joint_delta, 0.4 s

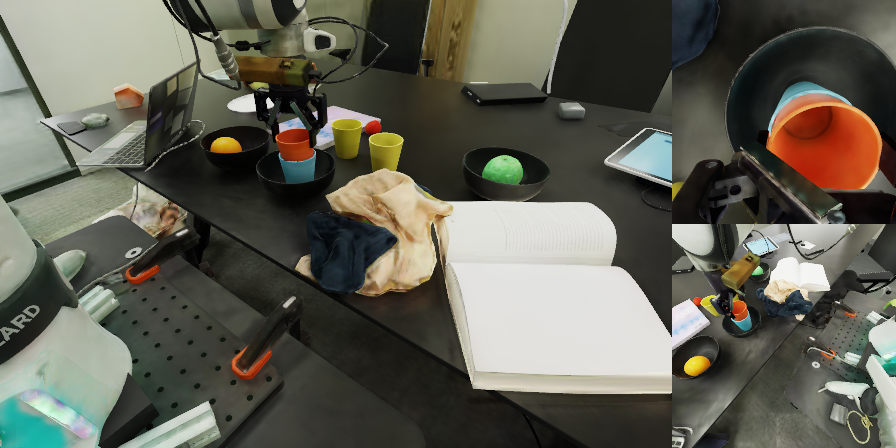R joints 9 26 12 -128 -13 155 10, 510 209 119, 3 2 -100, -36 93 0, 78. Camera 47 -307 419, 60 53 -60, 65 -76 -2

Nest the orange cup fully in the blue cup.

R507533492518493513504460
